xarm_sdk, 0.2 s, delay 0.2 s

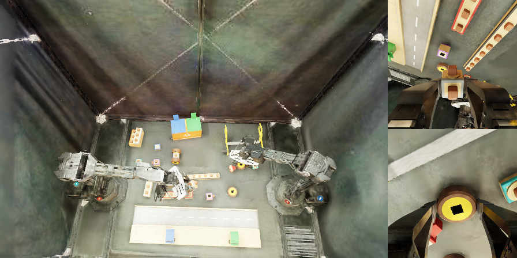R 159 -243 15, 0 -1 -100, -29 -96 1, 52. L 4 23 161, 2 -55 -84, 90 37 -22, 31. Camera -224 7 1240, 44 1 -90, 3 -100 0
right.set_servo_cartesian([159.2, -243.4, 15.1, 179.3, -0.3, -16.9])
right.set_gripper_position(816)
left.set_servo_cartesian([4.5, 23.0, 161.1, -165.3, 30.1, 119.8])
left.set_gripper_position(478)

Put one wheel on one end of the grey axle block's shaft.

right.set_servo_cartesian([158.8, -241.5, 17.5, 179.9, -0.2, -16.3])
right.set_gripper_position(190)
left.set_servo_cartesian([3.5, 22.0, 165.8, -164.8, 30.5, 120.0])
left.set_gripper_position(0)
